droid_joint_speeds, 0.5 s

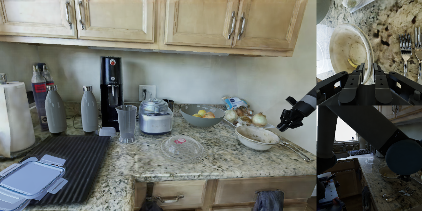R joints -234 -64 105 -113 -59 -34, 513 -257 110, 26 51 -82, -33 -75 -57, 17. Camera 106 666 431, 87 -41 -29, -41 -91 5

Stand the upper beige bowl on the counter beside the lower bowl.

[0.00, 0.00, 0.00, 0.01, 0.00, 0.00, 0.80]
